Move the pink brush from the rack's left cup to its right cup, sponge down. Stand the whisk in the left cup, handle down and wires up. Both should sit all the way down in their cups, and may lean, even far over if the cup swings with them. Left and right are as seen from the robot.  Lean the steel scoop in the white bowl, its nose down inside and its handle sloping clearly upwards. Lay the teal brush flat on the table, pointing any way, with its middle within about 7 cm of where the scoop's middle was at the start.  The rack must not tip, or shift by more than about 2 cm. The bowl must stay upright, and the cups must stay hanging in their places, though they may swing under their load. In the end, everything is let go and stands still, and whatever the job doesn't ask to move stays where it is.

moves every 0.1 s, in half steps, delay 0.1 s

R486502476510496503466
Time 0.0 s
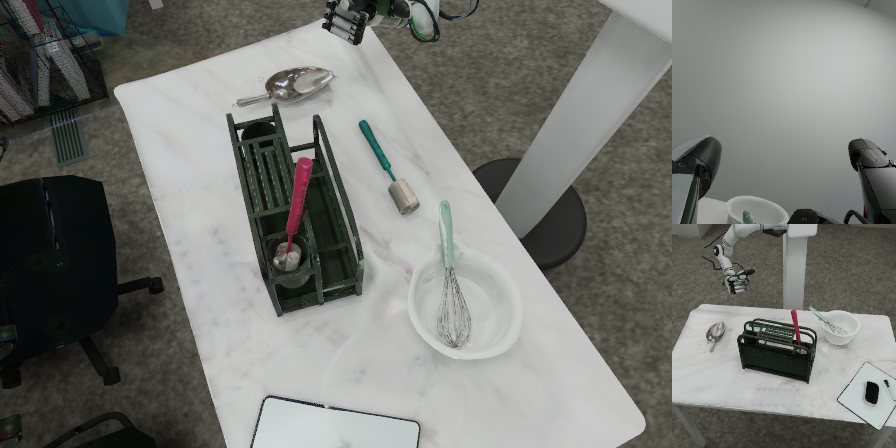C562 R522642435536455418407472474094e572657526

R474504450520492509466
R457502419533486515478
R447502400540484519491
R439502386542484520500
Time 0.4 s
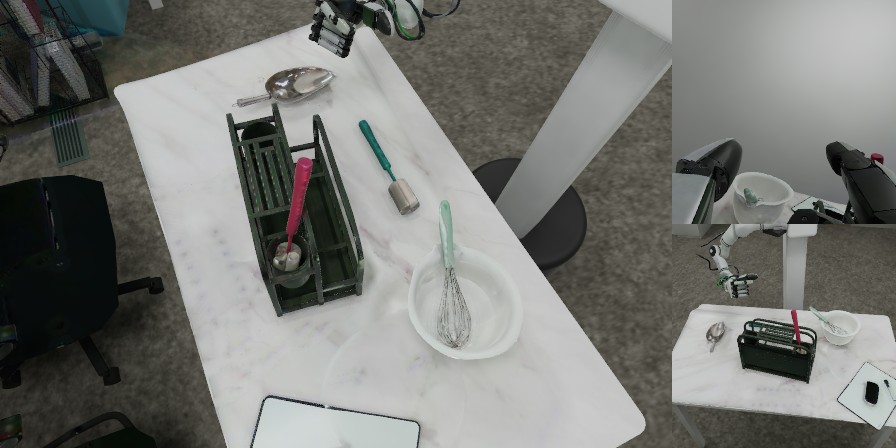C562 R515644423545473415412472463064e563655525

R434502378541486521500
R433504376539494520500
R431504376535502520500
R433504376531510518500
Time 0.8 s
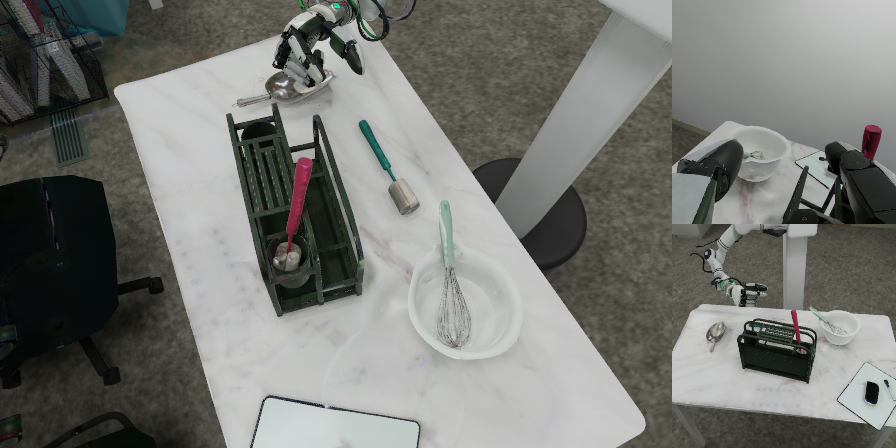C562 R502645399552505415419472448063e545653516

R432504375528514516500
R441506387522516510500
R447508400517518507500
R462506427511514502500
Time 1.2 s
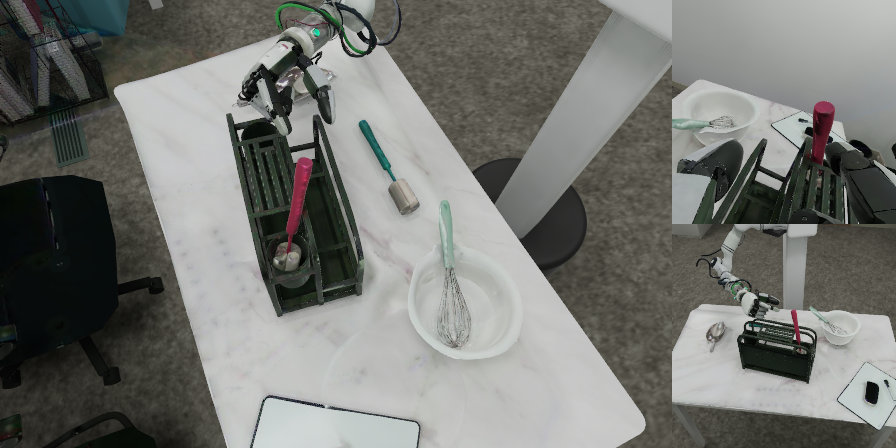C562 R490647375542527413417472452063e537656498

R471500451507510500500
R481500477504506500500
R492498493
hold
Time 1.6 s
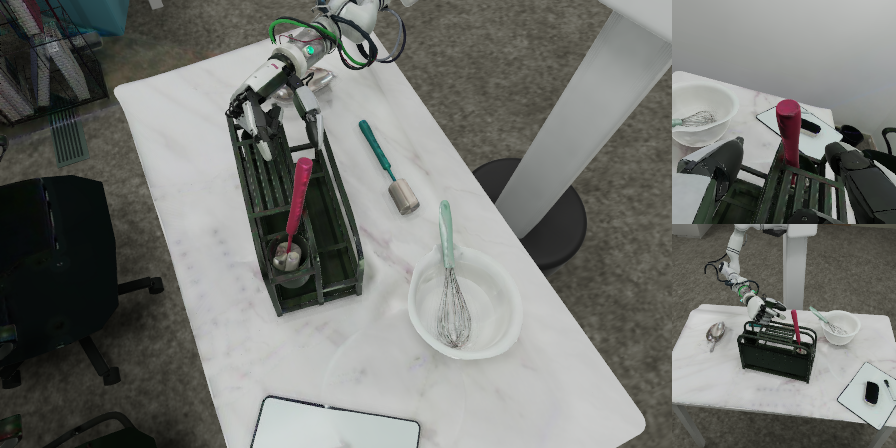C562 R485648366536531412415474455063e538659486

hold
hold
R507508481
R514514464
R521514456
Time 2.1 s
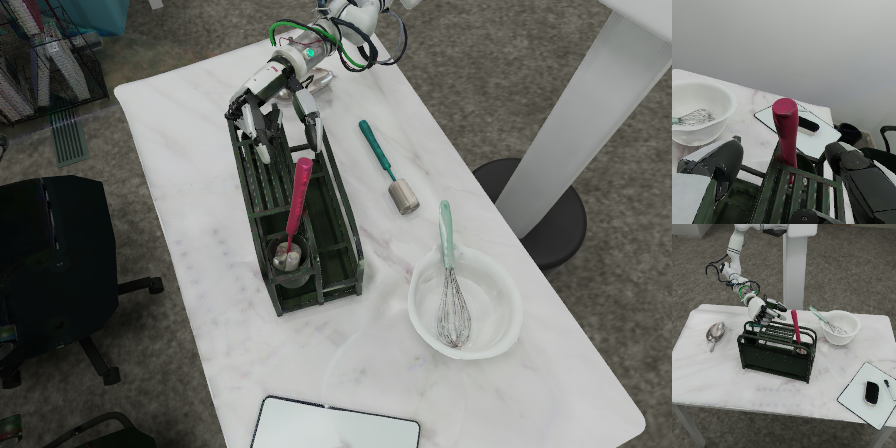C562 R486649364536532412414474455063e539660484

R518514457
R515510462
R512510468
R506504482
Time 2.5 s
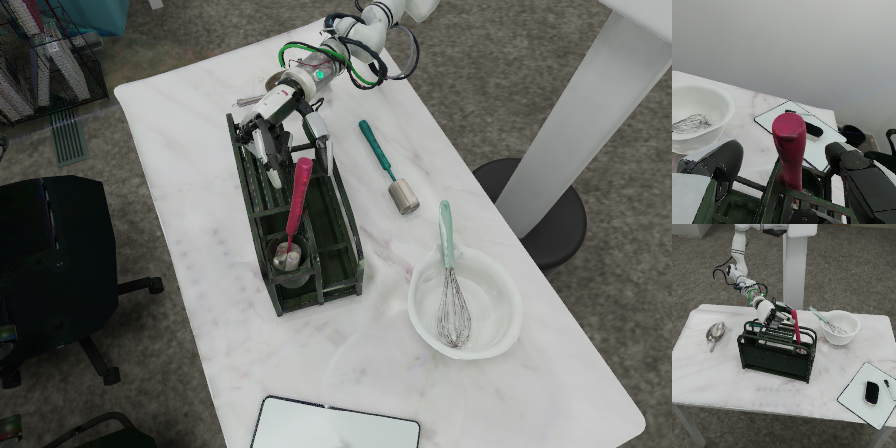C562 R490652355536532412414474455063e542661476

R501500494
hold
hold
hold
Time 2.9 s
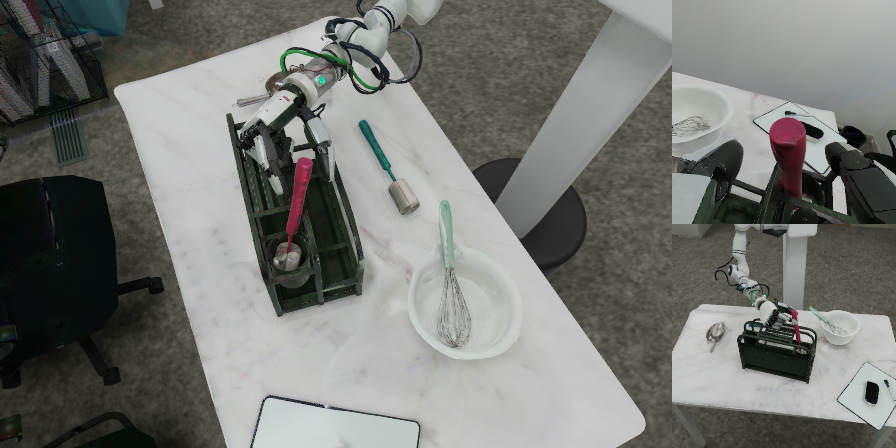C562 R490653354536532412414474455063e543662474

R500498500499500502460
R500498500499500502460
R500500500500500500460
R500500500500500500469
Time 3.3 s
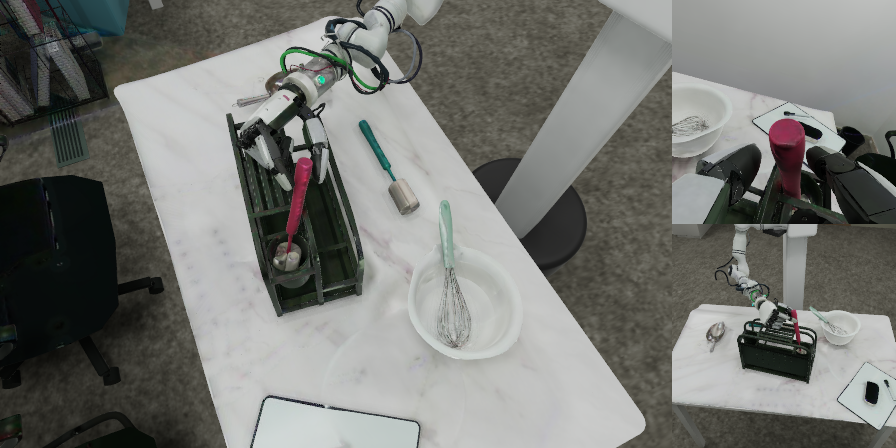C562 R490652354536532412414473456028e543662474

R500500500500500500482
R500500500500500500482
R500500500500500500482
R492486482510500494490
R483470465519500488490
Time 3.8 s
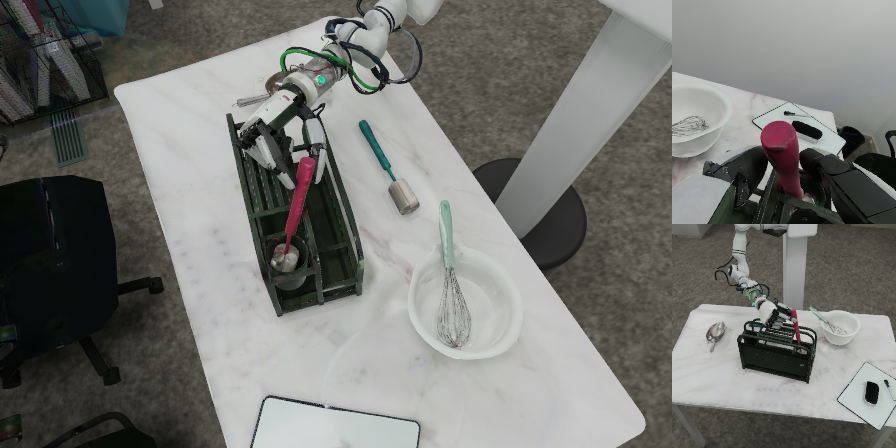C562 R490652353536533413414475455023e542660473

R478456455525500485490
R475450451526500483490
R477446452526500483490
R478448455528500484490
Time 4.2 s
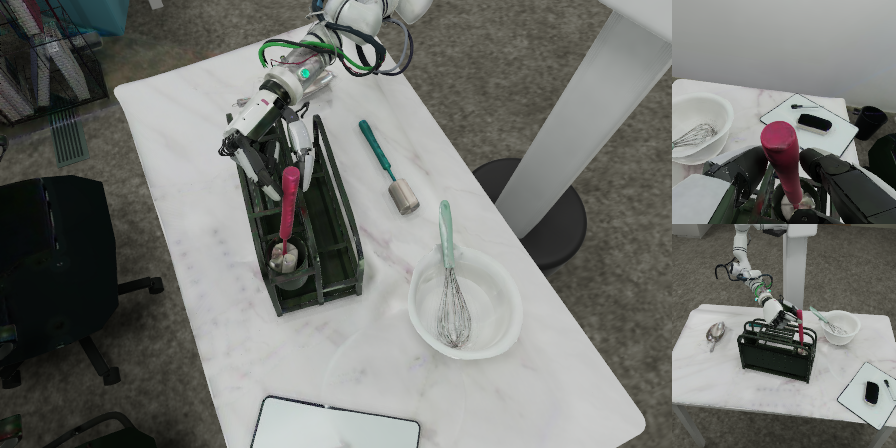C562 R485644344540543419412493452023e534649462

R482430467520500489490
R487412479513500494490
R492396491
R497388498
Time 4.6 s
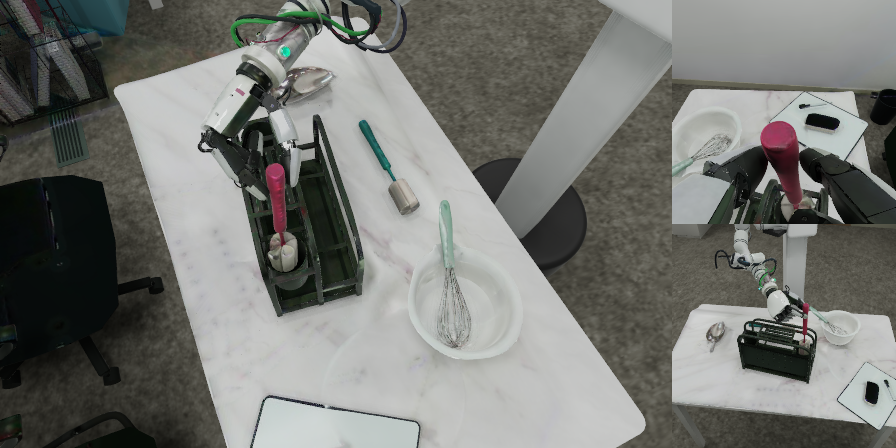C562 R482629338544550425413505452023e527630452

R497386505
R499388506
R490414529500502500490
R485440549
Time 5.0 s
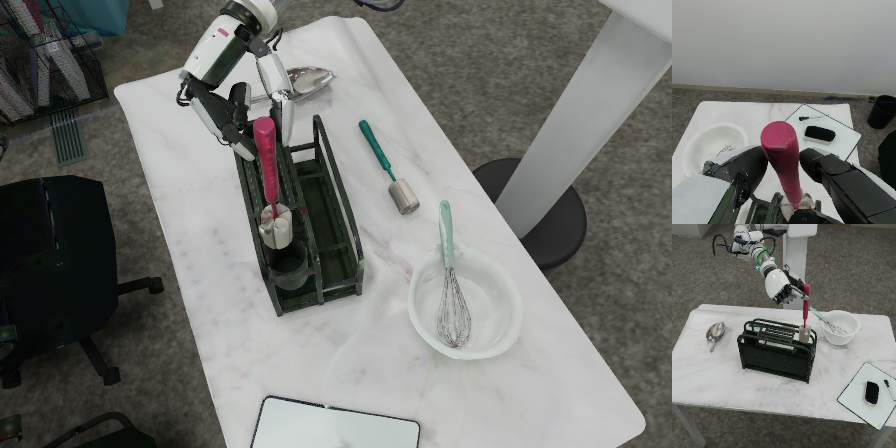C562 R482607339544550425413505452023e525615450

R474478584500506500490
R470494607500506500490
R469506625500506500490
R465506632500506500490
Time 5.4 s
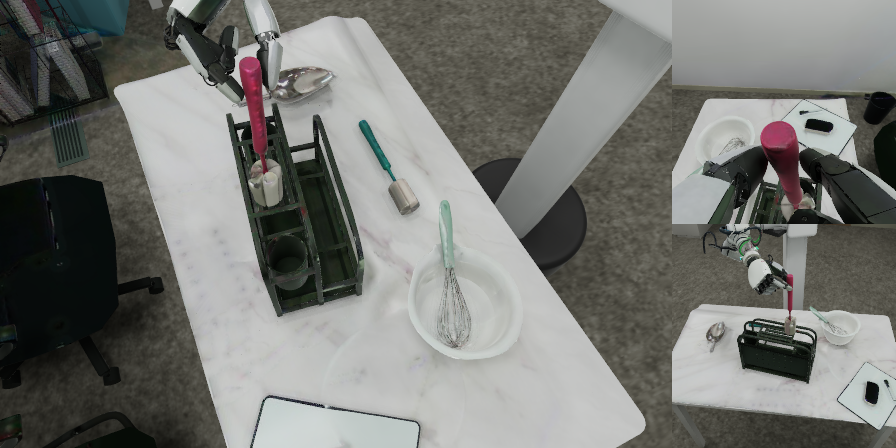C562 R477602357542550424411506454023e520616460

R466506635499506502490
R465506637500508500490
R465508623502508501490
R469506609502506501490
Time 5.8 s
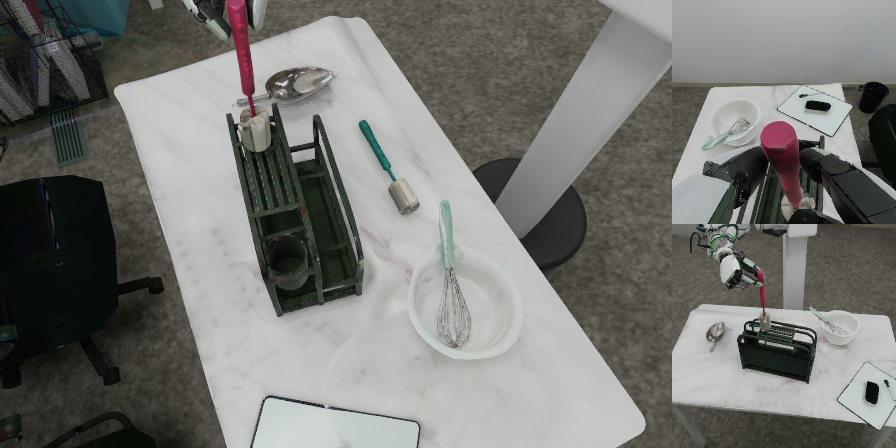C562 R471603384539550423409505458023e516622478

R478504577
R481502556498504499490
R494502527
R497502510
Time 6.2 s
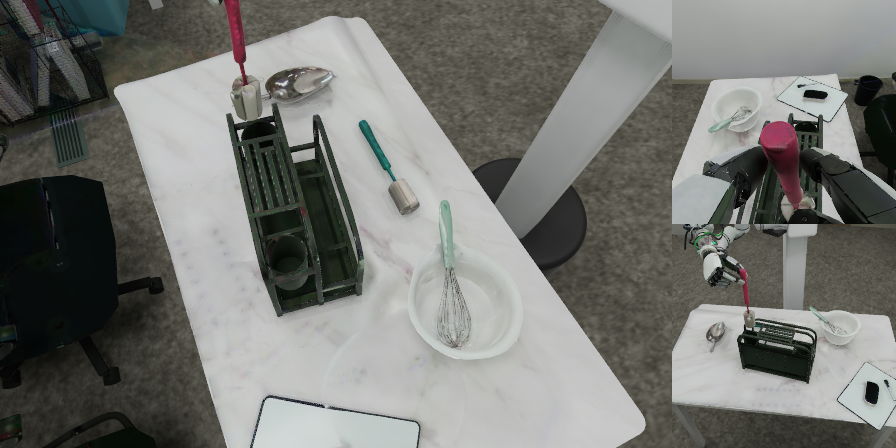C562 R467604398537550422409505460023e516623489

hold
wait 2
R502530501505500496490
R503558499508500491490
R501584498507500492490
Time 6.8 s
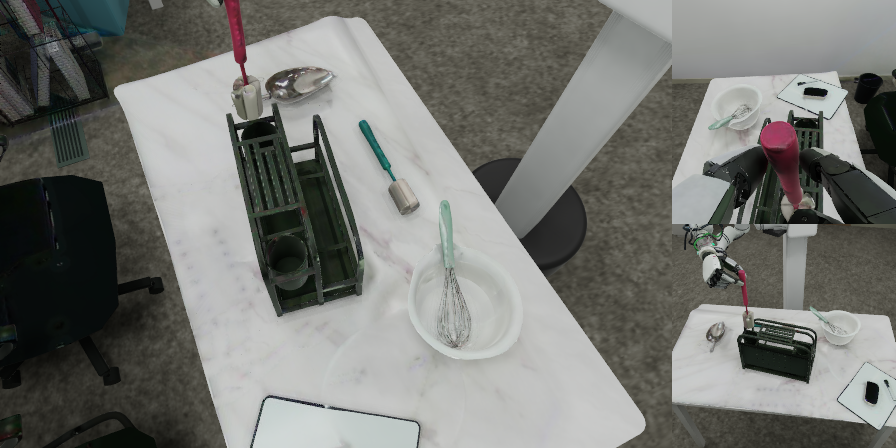C562 R467607399538550422409507460023e517625490

R501594498
R500596500
R499594502
R498588496503500499490
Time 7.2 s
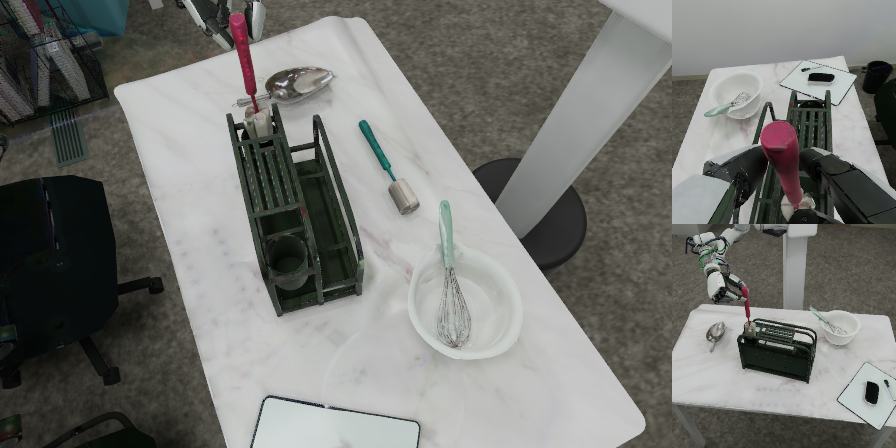C562 R467626398539551424409510460023e520634494

R493582492506502497490
R489560482508500493490
R489548475513500489490
R483534469516500488490
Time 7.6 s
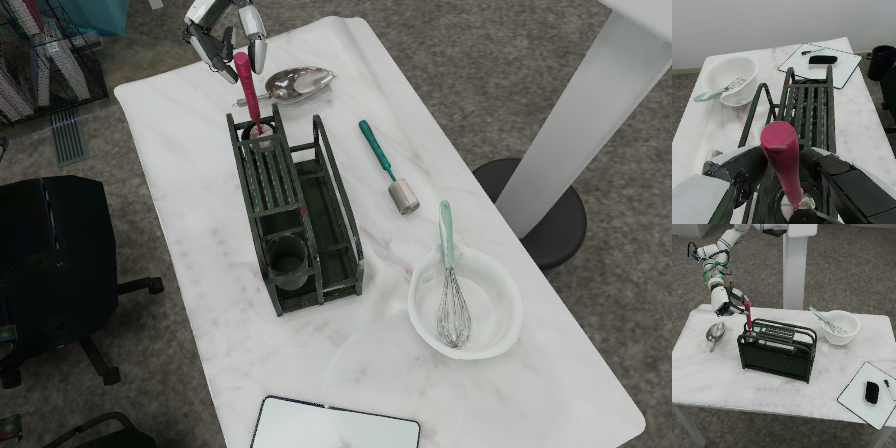C562 R465641396540554426409515461023e522638493

R482532467518500489490
R484528472515500490490
R488526477515500490490
R491514488508500493490
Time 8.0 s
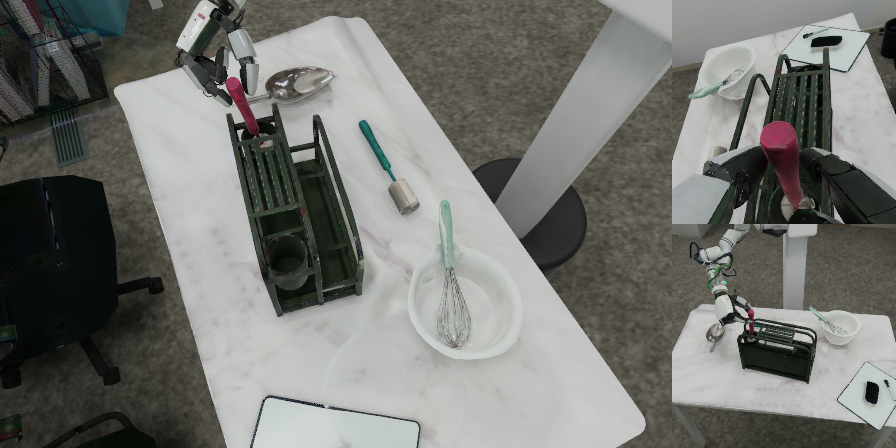C562 R462647390544559433410526464023e519633484

R498504496
hold
hold
hold
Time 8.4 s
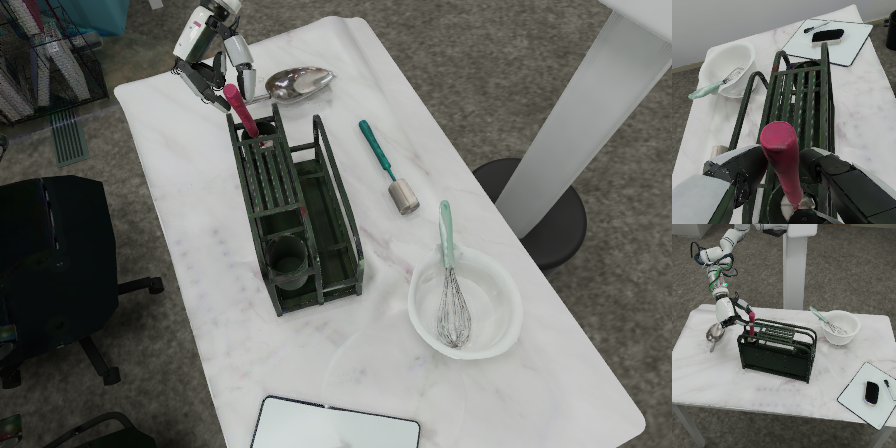C562 R461648389546560434411528464023e518631481

R500500500500500500540
R500500500500500500540
R500500500500500500539
R500500500500500500526
R489482519500500500517
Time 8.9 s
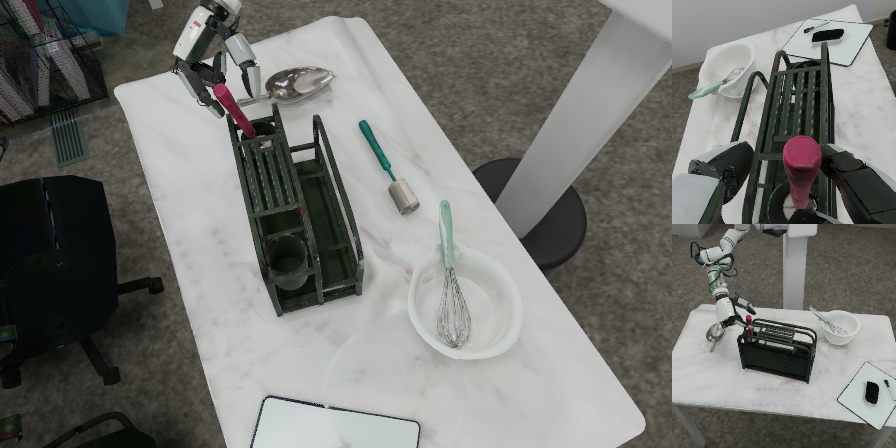C562 R461648389546560434411528464050e518631482

R475466539499502502511
R480466558499506509507
R499478562499506513506
R530500559500504523505
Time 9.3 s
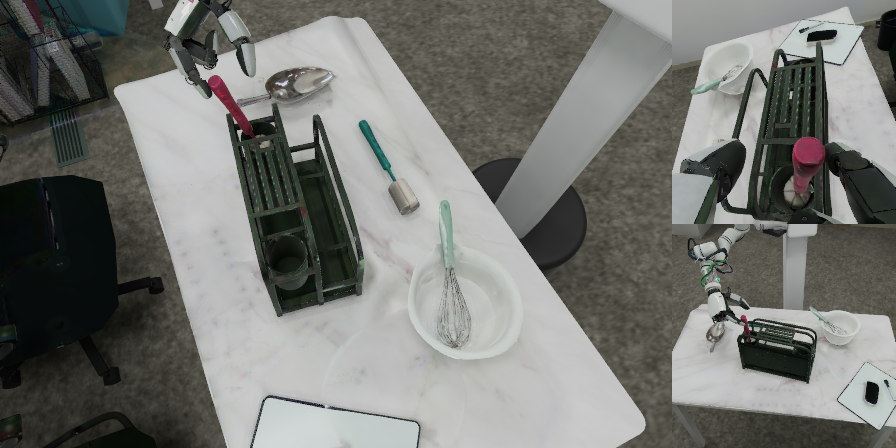C562 R458643397542561433409525466060e519630488

R548512556500506528500
R570526531503504534500
R579530507502504536500
R598538471503498534500
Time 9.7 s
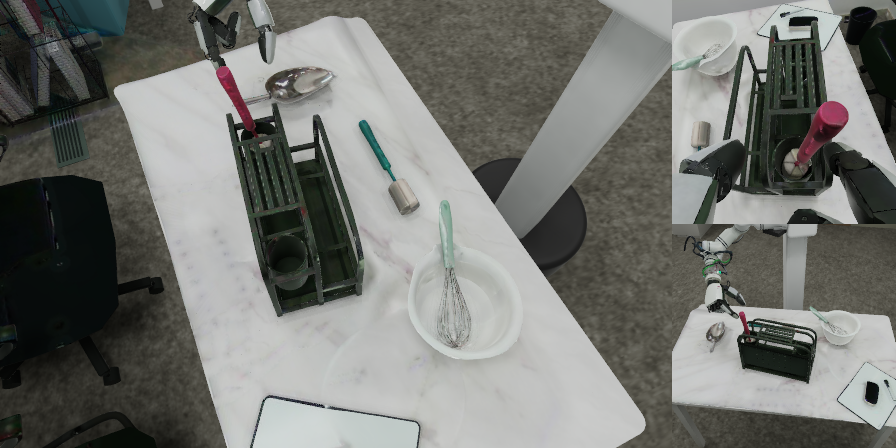C562 R466645407523568431404506473060e526640503

R605546447504496533500
R611548424502494524500
R614554416503494518500
R616552412504494516500
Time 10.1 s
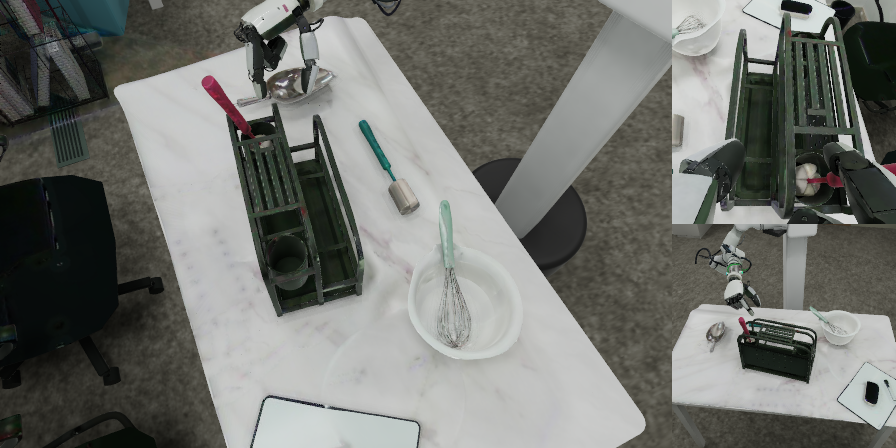C562 R483653397505574433405483475060e538656498

R619552410506494517500
R624554417507494516500
R631556421508492514500
R636556440510492515500
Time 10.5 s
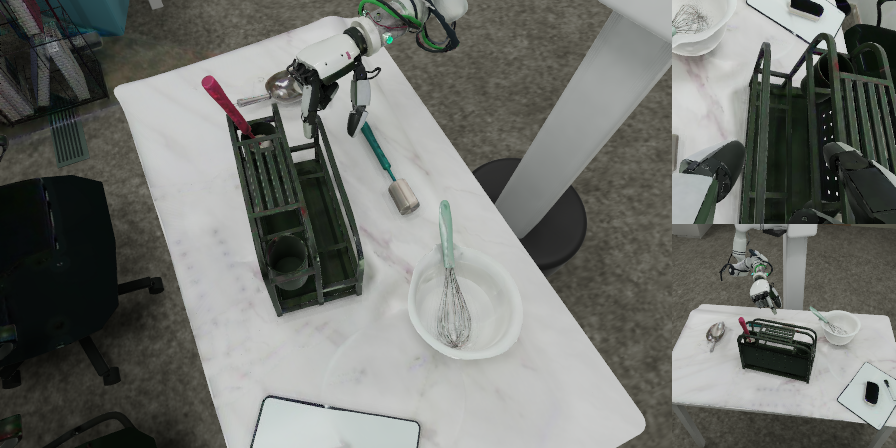C562 R501660383494576435408470474060e554669484

R643552456510492515500
R646554472514492515500
R648556477518490517500
R642558471518490520500
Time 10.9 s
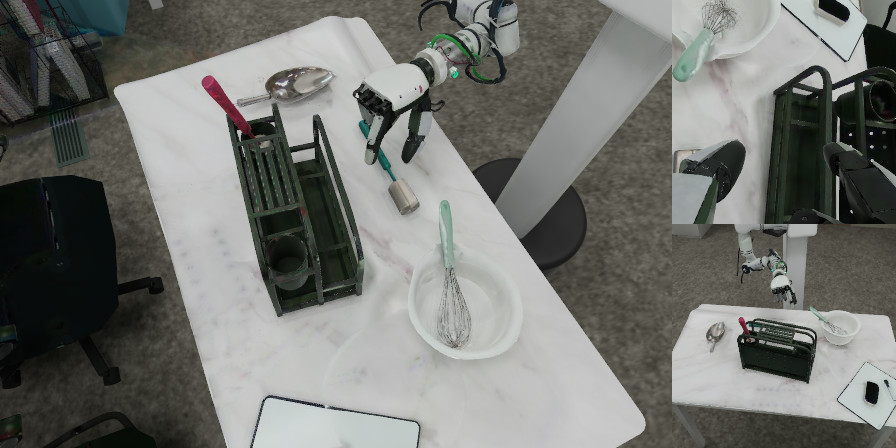C562 R529669375482579442415457468060e579673479

R633562466520492521500
R608562454519492518500
R582558446518492517500
R551542456513494514500
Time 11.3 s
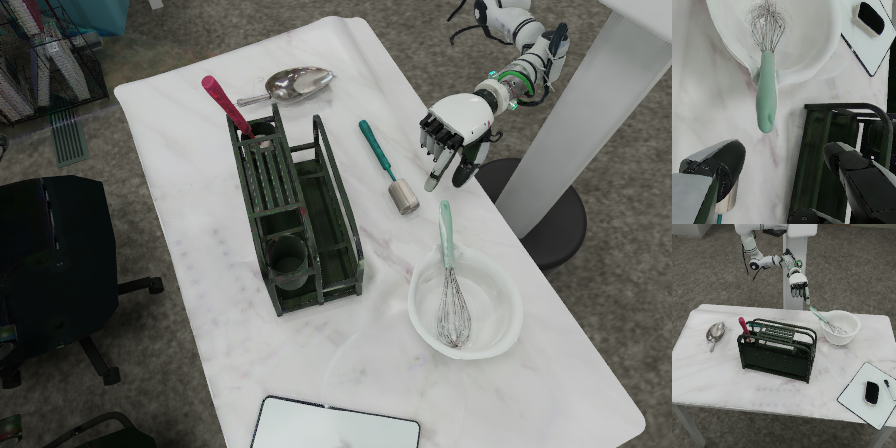C562 R553678366473582450424449458060e591672475

R532530468510496510500
R512514484506500506500
R503504495
hold
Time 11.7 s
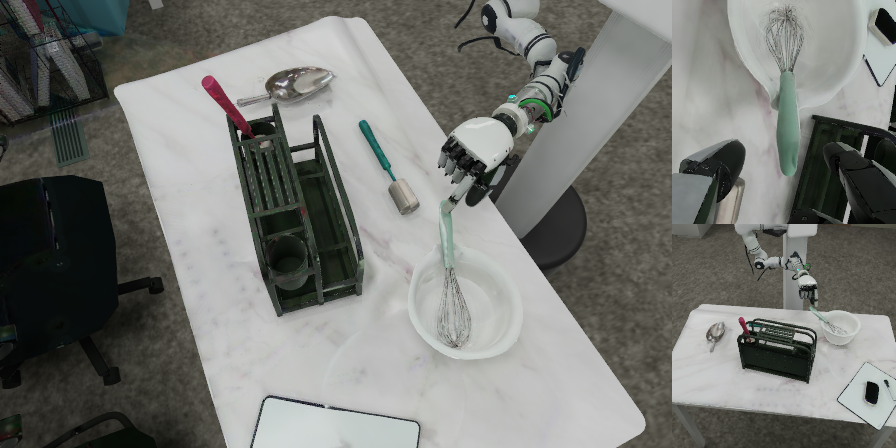C562 R559684361469583454429448454060e593670469

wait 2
R493516492500500500496
R488534481
R484544479
R482544480
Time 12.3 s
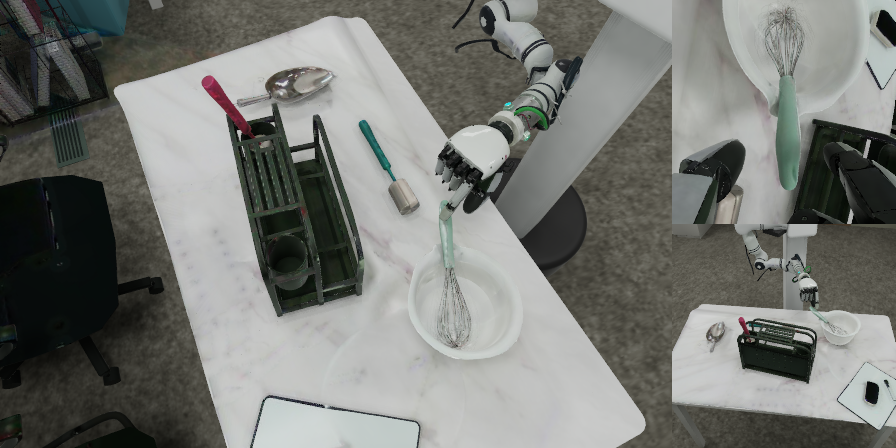C562 R558687358469583453428448454060e592670467

R482538483
R485534486
R491518492
R497506498
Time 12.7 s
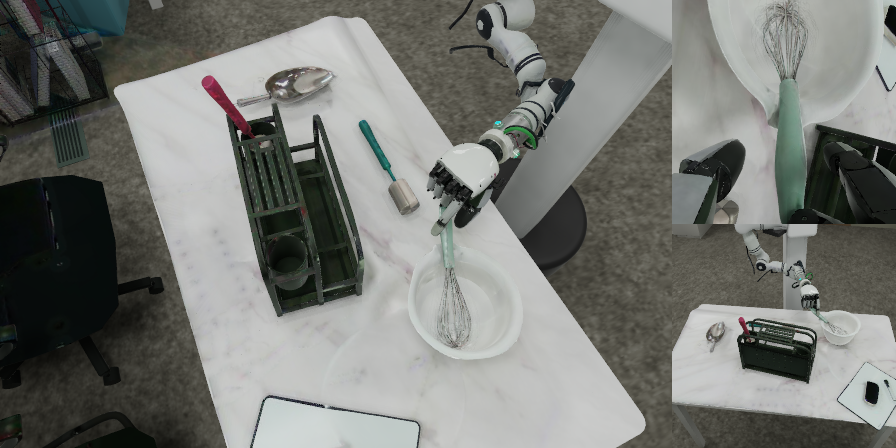C562 R555694355469583454429447454060e589669463

hold
hold
hold
R500500500498500499460
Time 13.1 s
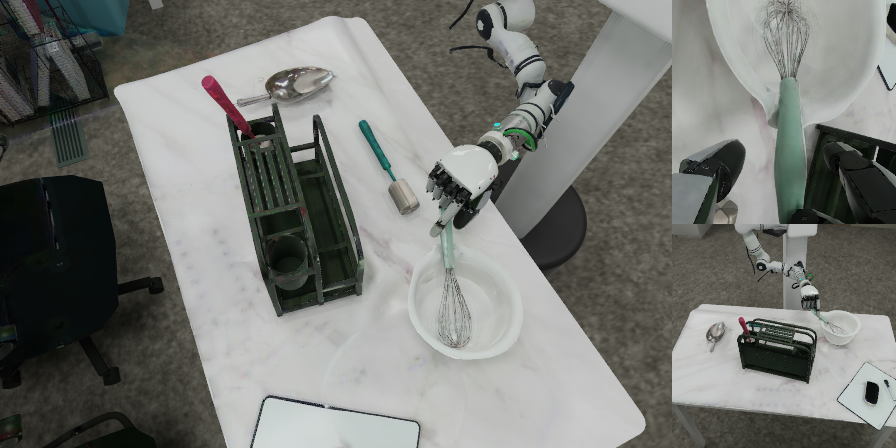C562 R555695355469583454429447453060e589669463

R500500500498500499460
R500500500500500500460
R500500500500500500471
R500502500500500500483
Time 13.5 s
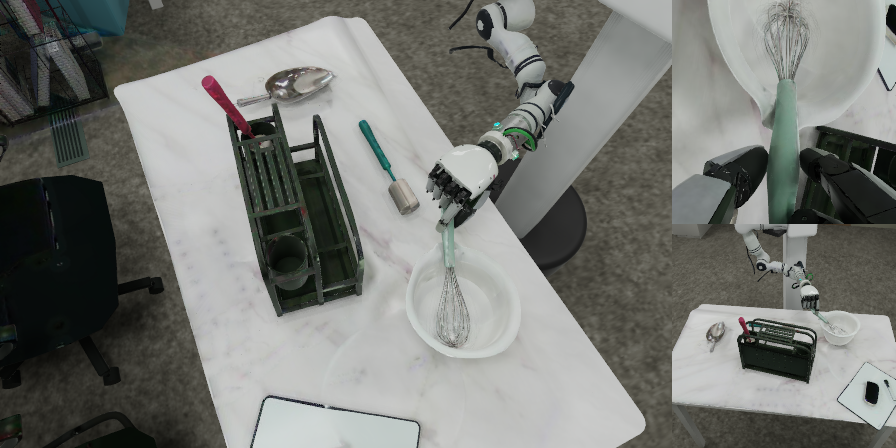C562 R555695355469583454429447454021e589669463

R500502500500500500483
R500500500500500500483
hold
R499468506497500498490
R497436512492500498490
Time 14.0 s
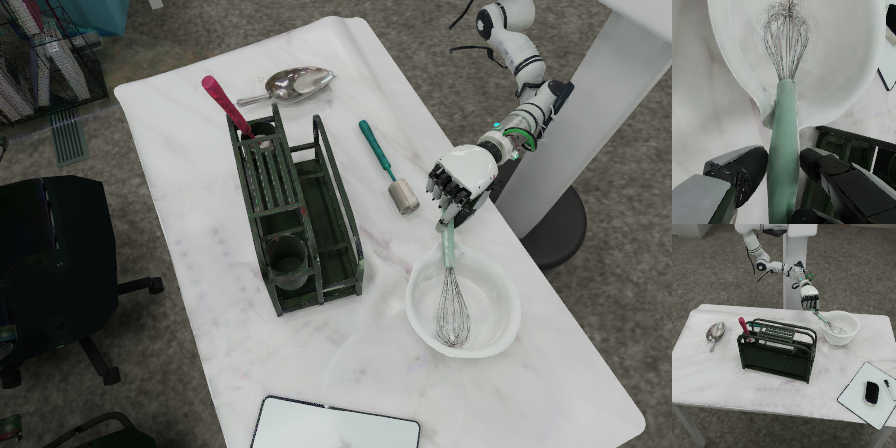C562 R555694355469583454429447454021e589669464

R495406529477500491490
R494398545470500485490
R491410571468504484490
R495424585468506484490
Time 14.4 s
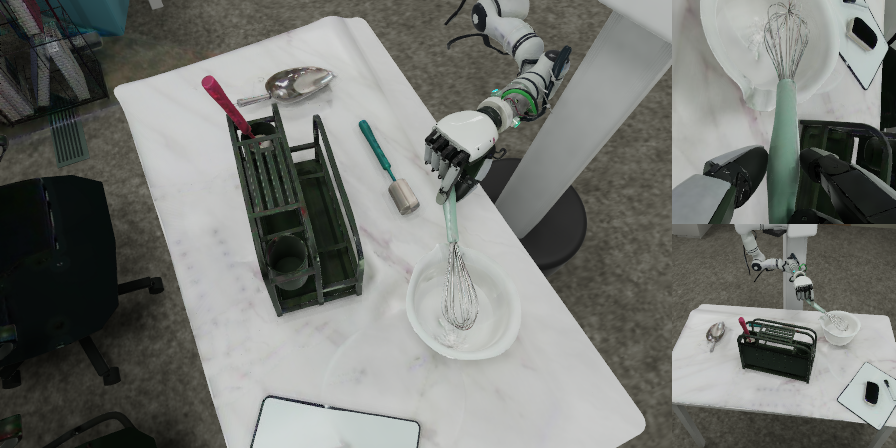C562 R553677363473577443425446462021e588672473

R491464611473510482490
R491492627478514482490
R491522638484514484490e513484621
R491536638487512486490e511472624
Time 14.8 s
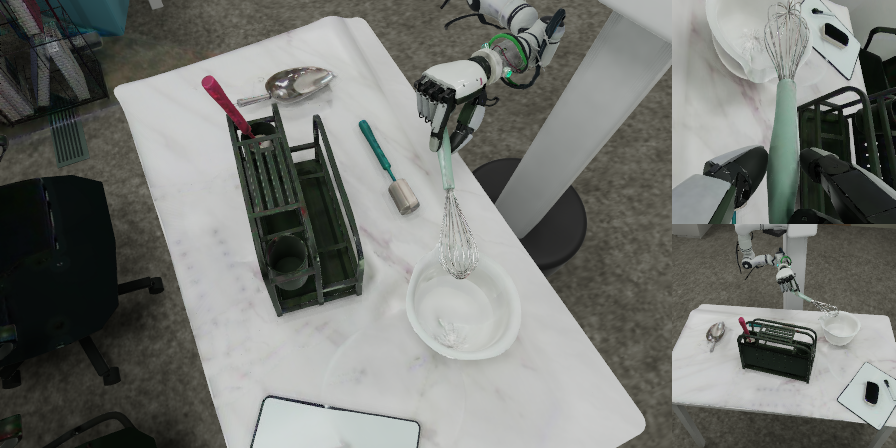C562 R551671385477568430417449478021e588672492

R490556637496510484490
R486562635498508483490
R484562632502502480490
R483564629509496477490
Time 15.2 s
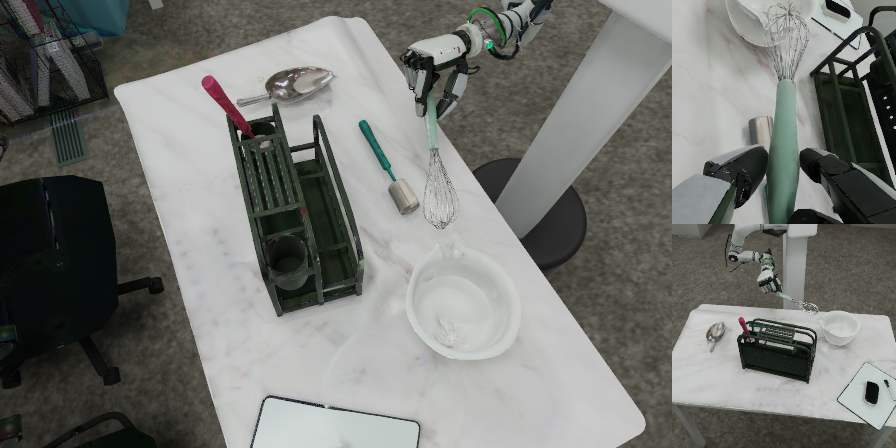C562 R549682412482567428410460486021e584664516

R481560628512490472490e428404608
R478554629514484471490e406382598
R479550624516480472490
R480550622517478471490
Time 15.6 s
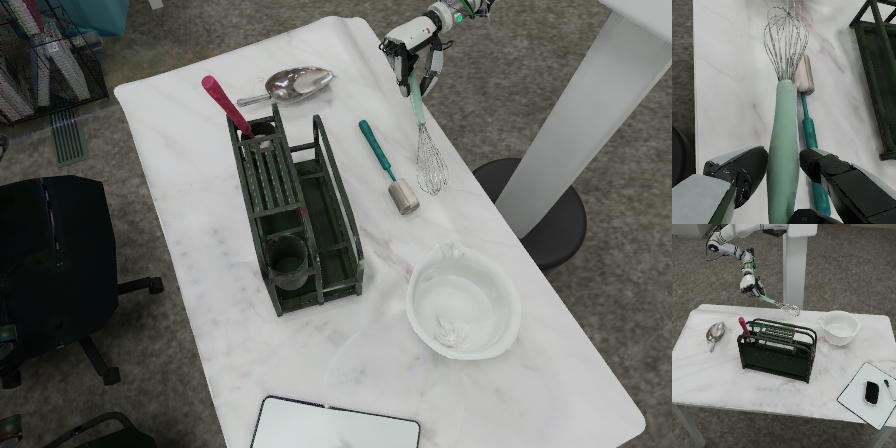C562 R545695439503573432405482476021e568645536

R484552595515482479490
R488556569513486489490
R496560539507490492490
R498564524506496497490
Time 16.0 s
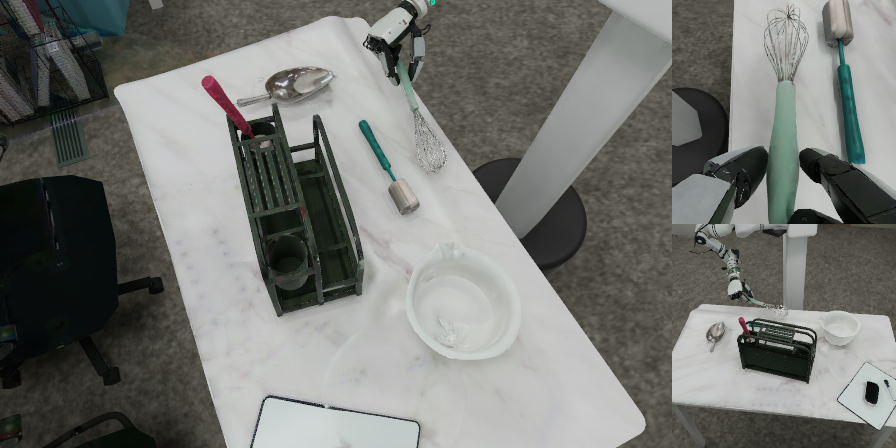C562 R543706456522576439406499465021e552629539

R501562510
R501562503
R501566503
R500566504
